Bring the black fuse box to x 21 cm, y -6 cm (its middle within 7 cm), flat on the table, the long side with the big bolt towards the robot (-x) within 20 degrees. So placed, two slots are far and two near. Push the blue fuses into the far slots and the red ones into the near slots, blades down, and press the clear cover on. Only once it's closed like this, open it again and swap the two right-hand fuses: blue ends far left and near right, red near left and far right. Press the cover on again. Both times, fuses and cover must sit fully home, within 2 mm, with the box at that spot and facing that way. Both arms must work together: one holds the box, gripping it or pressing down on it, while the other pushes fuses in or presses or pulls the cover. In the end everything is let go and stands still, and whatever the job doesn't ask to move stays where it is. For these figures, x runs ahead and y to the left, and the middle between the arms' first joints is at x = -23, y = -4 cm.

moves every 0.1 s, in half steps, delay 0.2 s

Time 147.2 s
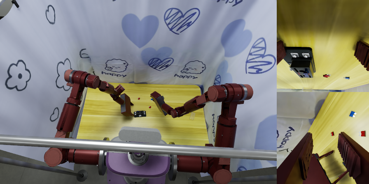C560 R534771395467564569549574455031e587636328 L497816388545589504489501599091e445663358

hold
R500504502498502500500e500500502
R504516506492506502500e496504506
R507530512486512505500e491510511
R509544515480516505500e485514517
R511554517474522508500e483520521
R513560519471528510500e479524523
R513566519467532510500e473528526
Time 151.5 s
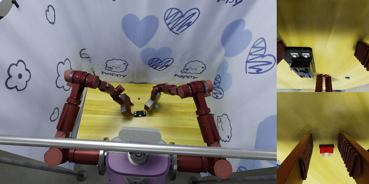C560 R536817395500600500438500421031e566667350 L497816388545589504489501599091e445663358

R500500500
R500500500
R500498500
R500496500
hold
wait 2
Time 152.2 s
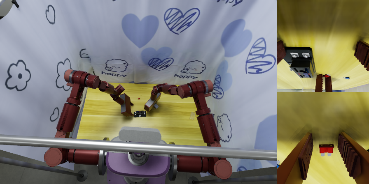C560 R536817394500600500439500421031e567667350 L497816388545589504489501599091e445663358

hold
R500500500500500500469
R500500500500500500469
R500500500500500500483
R500500500500500500483
R500500502500500500483
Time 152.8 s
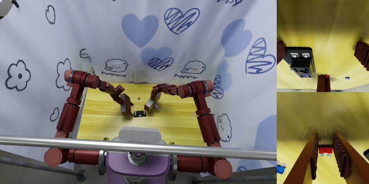C560 R536817394500600500438500421017e567666349 L497816388545589504489501599091e445663358

R500492500
R500484500
R500464502
R500448500
R488432495
R475420489
R484452495
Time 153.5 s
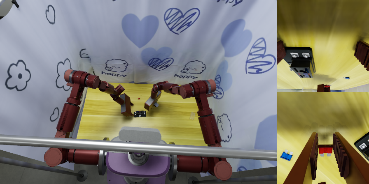C560 R535808394500600500438500421018e567662346 L497816388545589504489501599091e445663358

R496486500e508492498
Re508500506
hold
hold
hold
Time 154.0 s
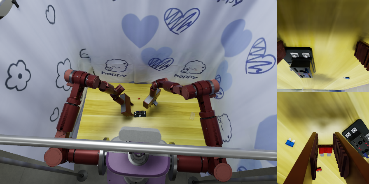C560 R533800393500600500438500421018e567656342 L497816388545589504489501599091e445663358

R500502500500498500490e500500500
R498506502504492502490e500500500
R496512504508486502490e500498498
R496516504510480503490e498500498
R496520506514472503490e498498498
R494522504516468503490e498498498
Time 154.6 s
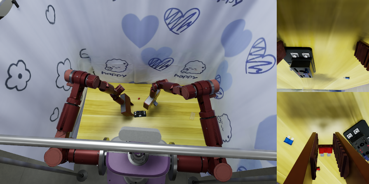C560 R532802393499600504445503417018e567656342 L497816388545589504489501599091e445663358

R494522504520462503490e498498498
R494520506524458501490e498498496
R494518504526456500490e496498498
R494514502526454498490e498498496
R494508500530454496490e496498496
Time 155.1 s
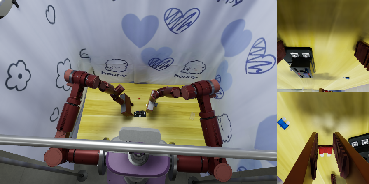C560 R530807395492597522477519405017e567655342 L497816388545589504489501599091e445663358

R494502498532452494490e496498496
R496494494533452490490e496498496
R496488492533452488490e496498496
R499482490533458488490e496498496
R499476488535458486490e498498496
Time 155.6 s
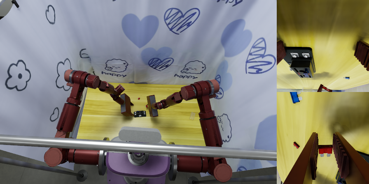C560 R529808395483588544522547414017e566655341 L497816388545589504489501599091e445663358

R499472486535460486490e496498496
R501468484533464484490e496498496
R501466482531468484490e498496496
R501464482529472484490e498498496
R503466484525476484490e498498496
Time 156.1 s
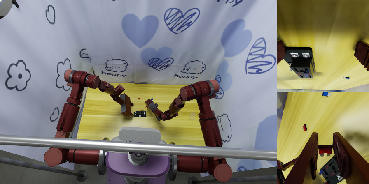C560 R529801392474574562557564448017e565654340 L497816388545589504489501599091e445663358

R503470486521480487490e500498498
R501474488517484489490e500500498
R502482492514490493490e498500500
R502488496508494496490e498500500
R500496498e500500500
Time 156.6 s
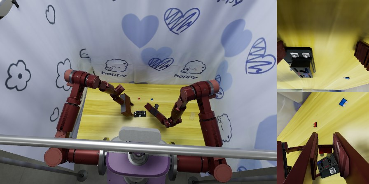C560 R529792388470563571572564473017e565654339 L497816388545589504489501599091e445663358

hold
hold
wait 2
R498502500e500504504
R488504501504496500490e499512510
R476504501508492498490e499522518
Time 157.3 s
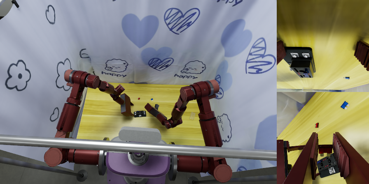C560 R529792388470562572574563476017e565654339 L497816388545589504489501599091e445663358

R464508500510488497490e502532528
R454510501512486497490e502542534
R448514501516484495490e502552540
R444514501520484493490e501562544
R442514499522484493490e503570544
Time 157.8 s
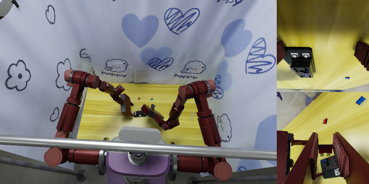C560 R521793388464556574577563491017e565661345 L497816388545589504489501599091e445663358

R444512497521486491490e503578544
R448512495523490489490e503584542
R454512495525494488490e500592538
R462514494525496486490e500598534
R470514494525500484490e502598528
